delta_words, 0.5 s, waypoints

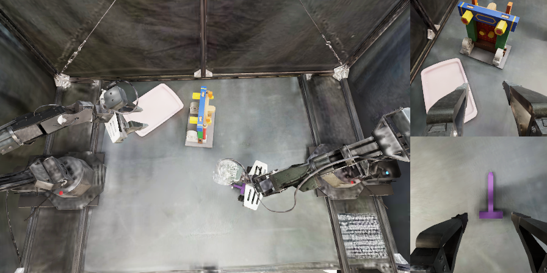R 141 835 125, -28 96 6, 34 4 94, 61. L -188 667 313, 71 64 28, 36 0 -93, 50. Camera 869, 1 94 35, 100 -1 0

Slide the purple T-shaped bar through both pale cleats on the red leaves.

R right 4 down 15 away 2 tipright 1 open 1 L right 0 tipaway 0 open 1
